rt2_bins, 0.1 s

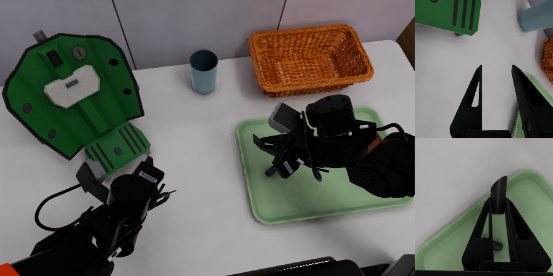R 306 -116 108, 51 59 -62, 76 -65 1, 12. L 297 135 107, 83 -16 -53, 31 -65 69, 29. Camera 69 47 674, 43 -7 -90, -16 -99 0

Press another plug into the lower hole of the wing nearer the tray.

0 128 134 131 130 118 138 255 124 122 133 115 128 124 175
